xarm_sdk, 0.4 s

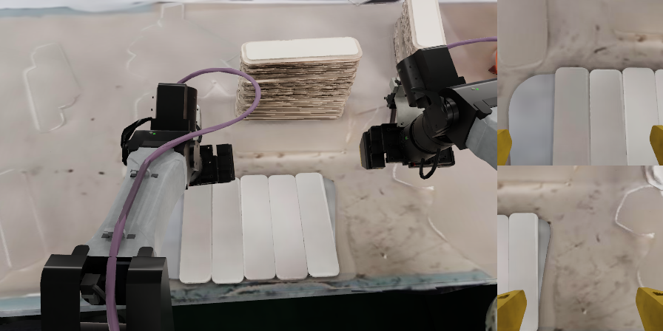R 401 -104 190, 45 6 -89, 13 -99 0, 77. L 383 242 150, 56 1 -83, 13 -99 8, 94. Camera -99 112 769, 63 4 -78, 6 -100 0
right.set_servo_cartesian([400.6, -104.0, 190.2, -179.8, -26.8, 7.2])
right.set_gripper_position(697)
left.set_servo_cartesian([383.4, 241.6, 150.4, 174.5, -33.9, 10.8])
left.set_gripper_position(846)

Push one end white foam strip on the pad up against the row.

right.set_servo_cartesian([400.9, -103.9, 190.4, -179.8, -26.8, 7.2])
right.set_gripper_position(701)
left.set_servo_cartesian([355.5, 180.9, 202.3, 180.2, -26.9, 7.7])
left.set_gripper_position(850)
